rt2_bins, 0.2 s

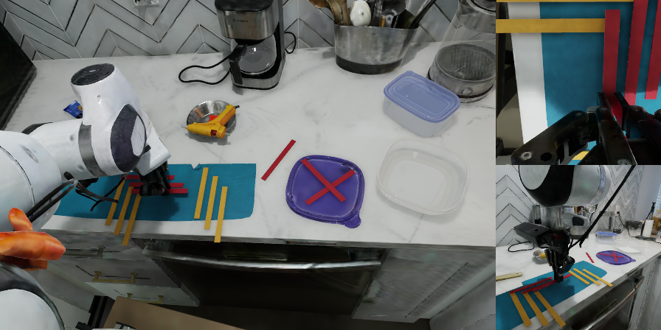R 361 190 32, -2 -1 -100, 98 19 -2, 12. Camera 27 -191 702, 53 25 -81, 26 -96 -12

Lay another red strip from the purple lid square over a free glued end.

0 128 128 127 128 128 128 255
